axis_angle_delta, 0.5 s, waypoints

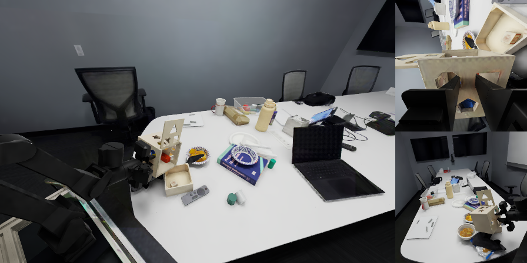R 310 41 195, 91 5 -41, -41 4 -91, 22. Camera 88 -341 643, 67 46 -59, 59 -81 3

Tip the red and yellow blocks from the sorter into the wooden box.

position: -0.3 0.4 -0.1; rotation: 0.96 -0.13 -0.23 2.1; gripper: 0.0
